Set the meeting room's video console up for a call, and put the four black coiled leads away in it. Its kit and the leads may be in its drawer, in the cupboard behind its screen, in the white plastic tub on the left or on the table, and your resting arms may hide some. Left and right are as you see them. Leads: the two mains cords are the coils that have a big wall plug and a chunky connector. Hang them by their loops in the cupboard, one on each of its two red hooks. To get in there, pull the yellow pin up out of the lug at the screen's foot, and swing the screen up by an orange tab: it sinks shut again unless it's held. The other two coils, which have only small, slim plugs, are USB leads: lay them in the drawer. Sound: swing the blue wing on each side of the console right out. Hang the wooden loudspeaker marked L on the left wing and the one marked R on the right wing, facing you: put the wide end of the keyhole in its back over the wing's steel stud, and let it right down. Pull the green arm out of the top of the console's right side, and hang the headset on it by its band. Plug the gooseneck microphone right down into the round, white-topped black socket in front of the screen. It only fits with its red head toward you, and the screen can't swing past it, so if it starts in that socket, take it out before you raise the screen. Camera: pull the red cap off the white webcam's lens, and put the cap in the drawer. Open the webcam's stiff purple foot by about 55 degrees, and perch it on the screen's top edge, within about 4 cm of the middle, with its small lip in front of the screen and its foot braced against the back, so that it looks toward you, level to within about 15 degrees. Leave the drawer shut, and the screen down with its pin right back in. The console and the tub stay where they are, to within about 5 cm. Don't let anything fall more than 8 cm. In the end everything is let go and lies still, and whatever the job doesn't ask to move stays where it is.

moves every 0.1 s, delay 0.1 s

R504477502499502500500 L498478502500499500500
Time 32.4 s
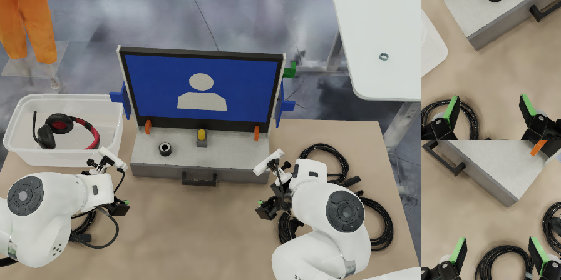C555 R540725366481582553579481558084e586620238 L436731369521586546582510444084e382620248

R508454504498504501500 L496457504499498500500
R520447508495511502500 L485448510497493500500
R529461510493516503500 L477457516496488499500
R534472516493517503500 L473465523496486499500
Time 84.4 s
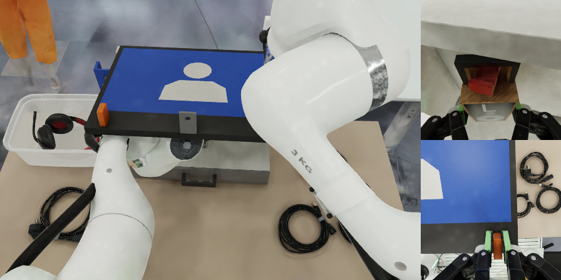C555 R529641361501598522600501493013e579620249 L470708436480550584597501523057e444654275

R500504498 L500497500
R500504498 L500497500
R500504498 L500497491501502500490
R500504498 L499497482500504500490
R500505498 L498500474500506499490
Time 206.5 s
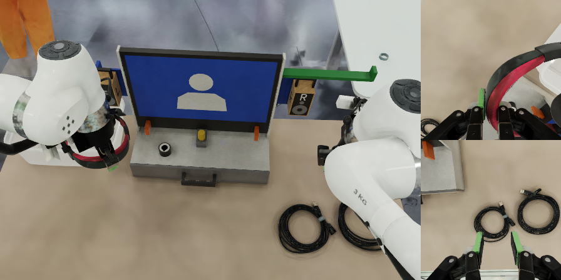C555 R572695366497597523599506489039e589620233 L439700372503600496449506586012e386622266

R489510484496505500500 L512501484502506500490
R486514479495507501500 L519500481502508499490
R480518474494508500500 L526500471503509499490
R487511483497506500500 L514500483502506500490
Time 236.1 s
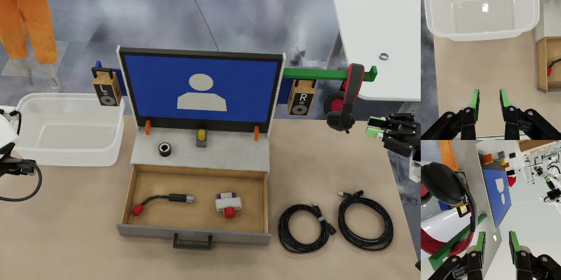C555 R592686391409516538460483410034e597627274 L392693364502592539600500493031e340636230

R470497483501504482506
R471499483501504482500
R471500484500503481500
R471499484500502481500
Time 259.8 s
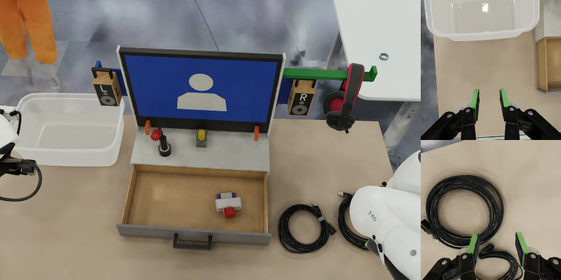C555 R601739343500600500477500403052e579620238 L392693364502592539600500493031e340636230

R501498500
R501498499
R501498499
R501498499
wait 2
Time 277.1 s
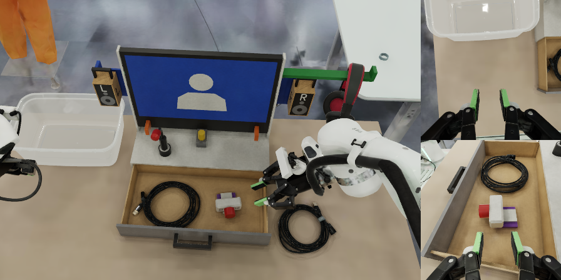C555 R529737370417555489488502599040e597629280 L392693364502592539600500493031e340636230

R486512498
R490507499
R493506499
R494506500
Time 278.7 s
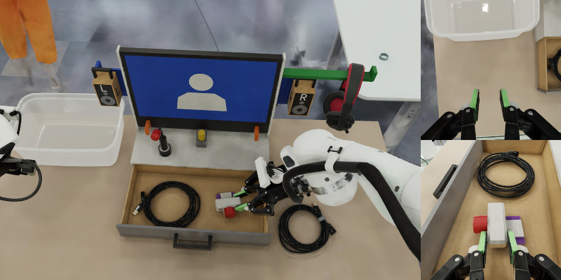C555 R517745369418556490489500599028e596632285 L392693364502592539600500493031e340636230

R501500499500500500472
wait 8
R499493496 L515500498501500498500
R499486491 L530499496502500496500
R499479489 L540500494503500494500
R499486494 L522500496502499496500
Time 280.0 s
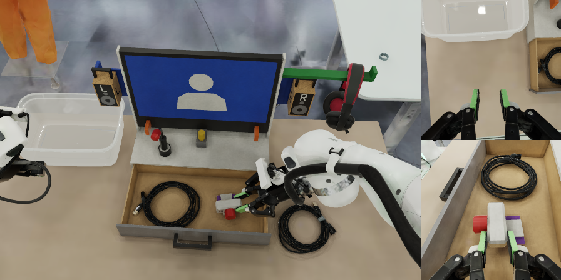C555 R517743367418556490488500599028e595631283 L397693364505591540600498493031e340635230

R499487499 L519500496502500496508
R499483502 L527499496502500495508
R500475502 L539500494502500493506
R499483501 L523501497501500496500
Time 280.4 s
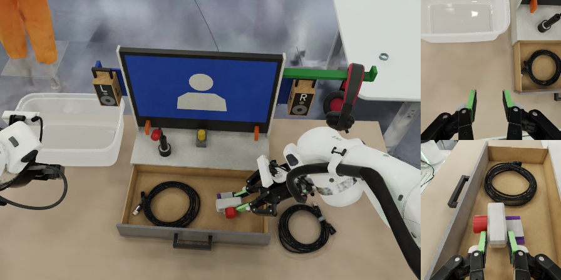C555 R518735365418556490488500599028e592627277 L411692361512589543599490493039e340635230

R498485500499501500490 L520499498502500497506e507496500
R498483501498501501490 L528499496502499495506e508495500
R498474501497501500490 L539501494502499494500
R498482501 L522502497501500497500
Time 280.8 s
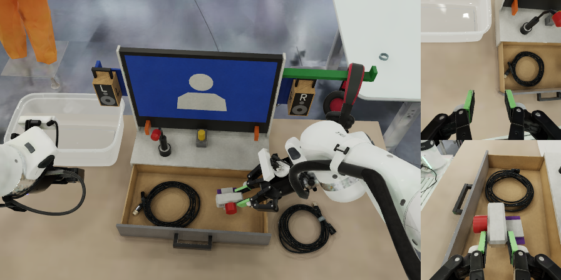C555 R517730365418556490489501599028e590625273 L420692359517588545598484493045e341634231

R497491500495502500490 L520499498502500496507
R496494500490504500490 L527498496502500494507
R494489501488504500490 L539500494503500494505
R496491502493502500490 L523501497501500497500
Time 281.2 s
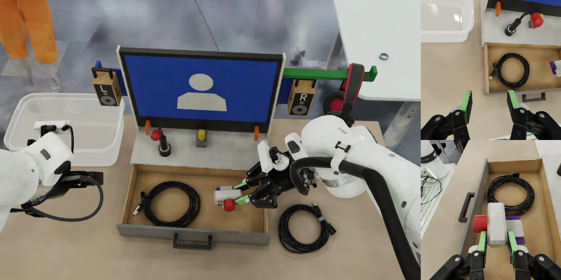C555 R516724364418555488494512599028e588625271 L433692357524585548597477492052e343633233

R495494502494503500490 L521500498502500497506
R495495501490504500490 L527498496502499494506
R493491501489505500490 L539500494502500493500
R496493502493502500490 L523501497501500497500
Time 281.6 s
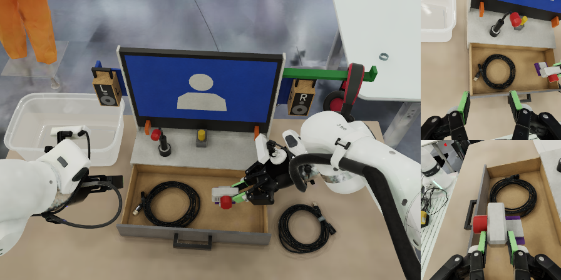C555 R515722364417554486498523597028e588625271 L442691355529582550596472492058e345631235

R497495501493502500490 L521499499501500497506e513493502
R495494501490504500490 L527497496502499495506e514493501
R494492502489505500490 L538500495503500494500
R496494501493502500490 L523502498502500496500
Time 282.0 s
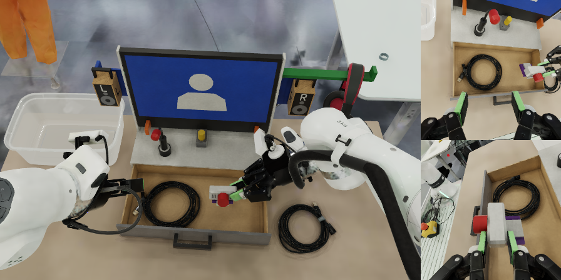C555 R513720364416551483504537593028e589625273 L456691353534579551593465491064e351628237

R495494501493502500490 L520500498502500496506
R495494502490504499490 L526498496502499495506
R494492501489504499490 L538500494502500494505
R496494501493502500490 L523501498501500497500
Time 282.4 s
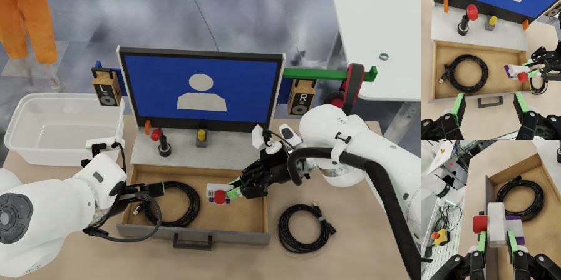C555 R511718363415549481509549587028e590626274 L467691351540575553591459490071e356626239

R497494502493502500490 L521498499502499496506
R496494502490503499490 L527497496503499495506
R494491501488503499490 L538500495503500494506
R495494501493502499490 L522502500501500497500
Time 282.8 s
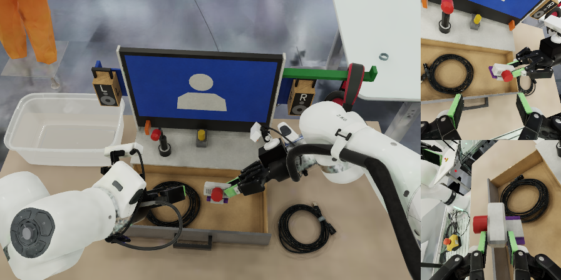C555 R510716363415547479512558581028e590626275 L476690349544571555588454489077e362624241

R495494501491503499490 L505499502
R493491501485505498490 L496498500
R491488501482505498490
R492488502482505498490
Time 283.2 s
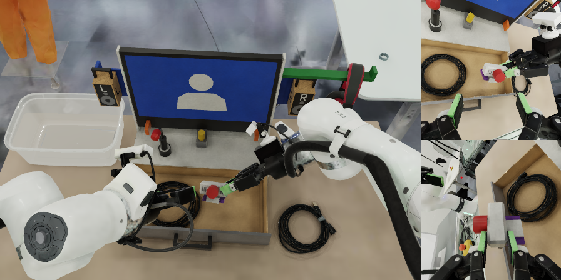C555 R507713363414544475518573566028e591627276 L482691349546569556587452488077e366623242

R492490500482505497490
R491489500483505497490
R491489501483504497490
R492489501482504497490
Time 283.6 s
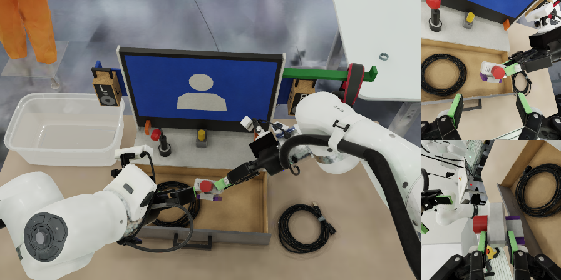C555 R503709362413540471526587543028e591628279 L482691349546569556587452488077e366623242

R492489502482504497490e497504508
R492489501482504496490e496503506
R490488500482504496490
R492489500482504496490
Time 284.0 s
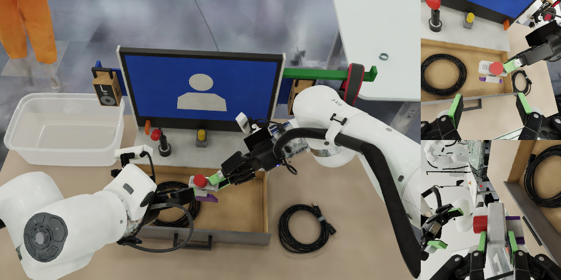C555 R501705362413536466531593519028e591629281 L482691349546569556587452488077e366623242

R492489501482503496490
R491488501483503496490
R491489501484502496490
R494492501486502496490
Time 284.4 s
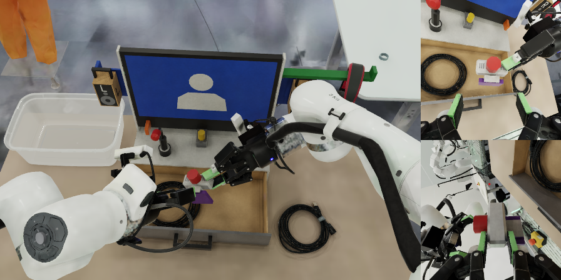C555 R497701361413531462537592490028e591631284 L482691349546569556587452488077e366623242

R495493502489502497490
R495493502490502497490
R495492500489502498490
R495493501489501498490
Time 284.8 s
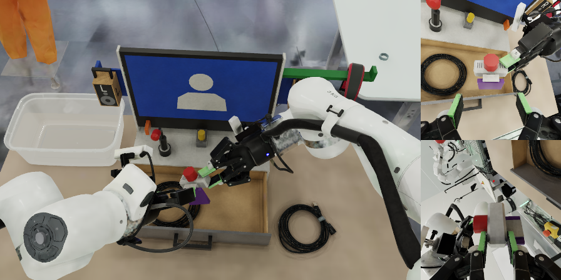C555 R495698361413528459541587473028e591632286 L482691349546569556587452488077e366623242

R496495502492501498490
R497497502497500499490
R499498501
hold
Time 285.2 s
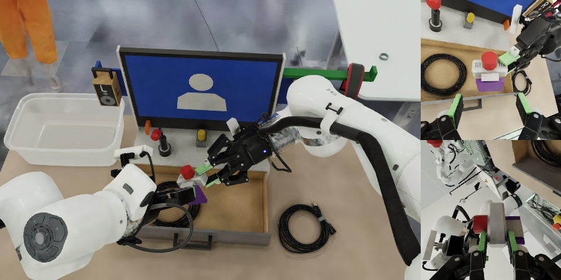C555 R493697361413526458542584465028e591633287 L482691349546569556587452488077e366622243

hold
L505507506
L509512510501499500500
L512514513
L511510510
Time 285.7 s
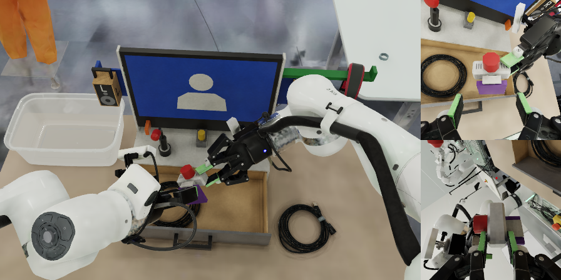C555 R494696361413526458542584465028e591633287 L484694351545569556587452489077e369622244

L506506507
L504504505
L505505504
L505504505
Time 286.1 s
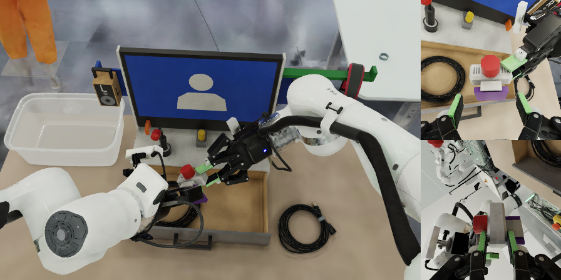C555 R494696361413526458542584465028e591633287 L486697353545569557587452489077e375621247

L505505505
L505505505
L505505504
L504502503
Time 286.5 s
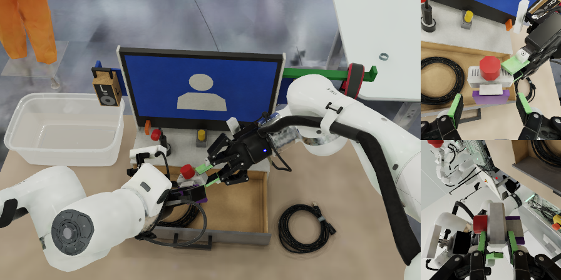C555 R493696361413526458542584465028e591633287 L487699355545569557587452489077e377621249

L502500502
L501500501501500500460
L501500501501500500460
L502500500501500499460
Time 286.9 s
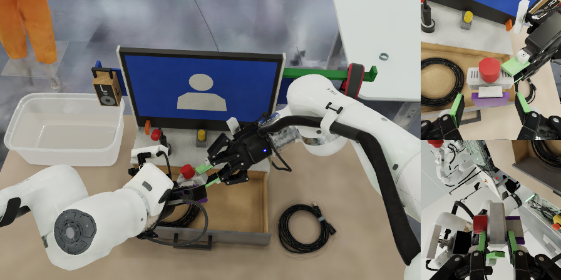C555 R493696361413526458542584465028e591633287 L488700355545569557587453489070e378621249

L502500500500500499460
L500501500500500500460
L500501501500500500460
L500501500500500500460
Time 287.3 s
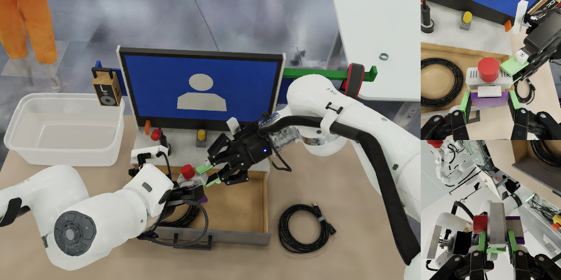C555 R494696361413526458542584465028e591633287 L488699355545568557587452489054e378621249

L500501500500500500460
hold
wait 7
R501502501494503501490
R502504503489506501490
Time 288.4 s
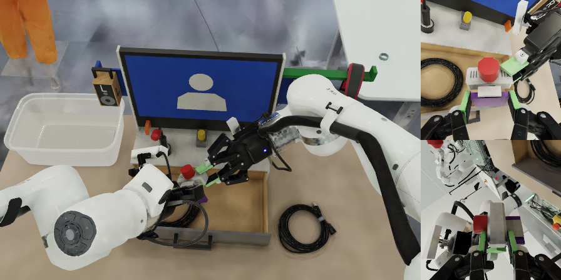C555 R494697361413525458542583464028e591633287 L488700355545568557587452489054e379621249

R503505503487508502490
R503504503488508501490
R504504503487508501490
R503505503487507501490
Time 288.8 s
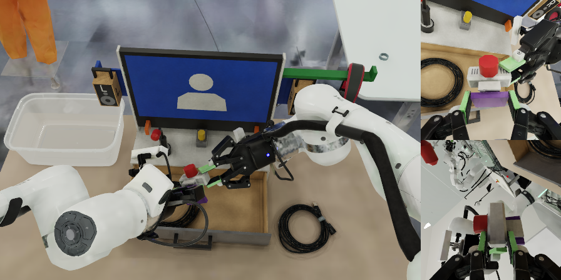C555 R495699362408516463535576445028e593634288 L488700355545568557587452488054e379620249

R503505502487507501490
R503505502487507501490
R504505501487508501490
R504505501488508501490
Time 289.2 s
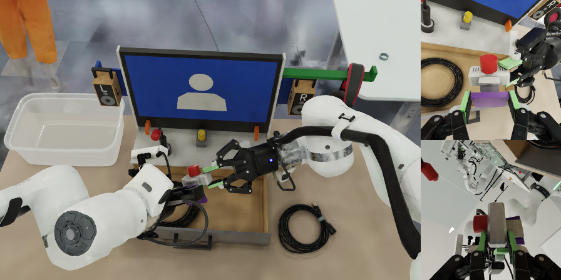C555 R496701363405508469528566430028e594634288 L488700355545568557587452489054e379620249

R504505500488507501490
R503506500487507501490
R503506500487507501490
R504506499487508501490
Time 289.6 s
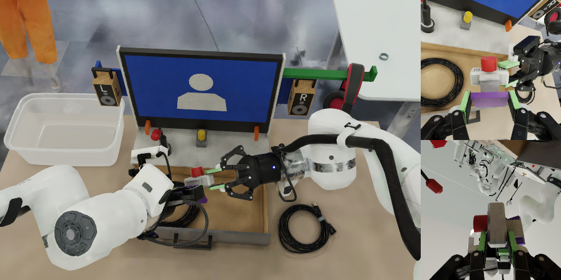C555 R497703363402500480517551416028e595633287 L488700355545568557587452489054e379620249

R504505499487507501490
R504506499487507501490
R504506498487507501490
R504506498487508500490
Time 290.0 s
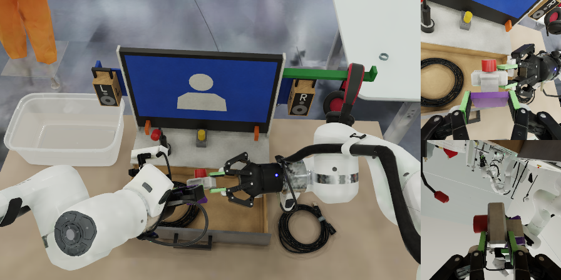C555 R498705363401494489508536407028e595632285 L488700355545568557587452489054e379621249

R503504499493505499490
hold
hold
hold
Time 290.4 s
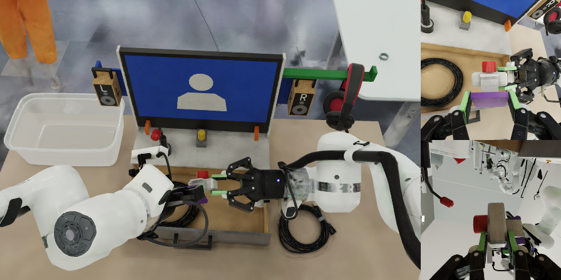C555 R499706362400493496502526404028e594630282 L488700355546568557587452488054e379621249

hold
L500500501500500500521
L500500501500500500521
L500500501500500500521
L501498501500500500515
